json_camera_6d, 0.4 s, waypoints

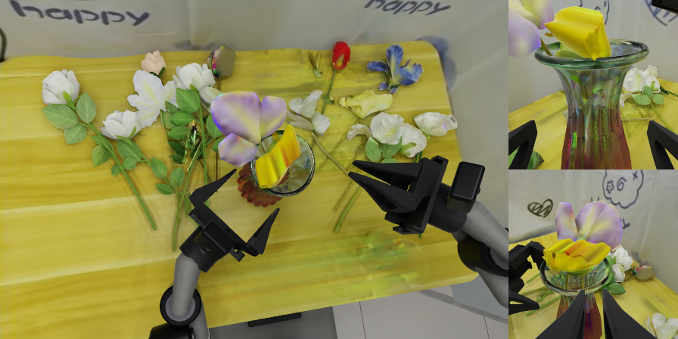R 143 2 422, -91 -40 13, 42 -89 19, 14. L -3 40 496, 67 -72 20, 73 68 0, 89. Camera 658, 13 -16 -98
{"right": {"position": [0.143, 0.002, 0.422], "rotation": [-0.036, -0.222, -0.974, 0.421, -0.888, 0.187], "gripper": 0.014}, "left": {"position": [-0.003, 0.040, 0.496], "rotation": [0.138, -0.147, -0.979, 0.732, 0.681, 0.000], "gripper": 0.089}}

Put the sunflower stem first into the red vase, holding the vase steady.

{"right": {"position": [0.143, 0.002, 0.422], "rotation": [-0.036, -0.222, -0.974, 0.421, -0.888, 0.186], "gripper": 0.014}, "left": {"position": [-0.014, 0.054, 0.493], "rotation": [0.140, -0.153, -0.978, 0.731, 0.683, -0.002], "gripper": 0.090}}
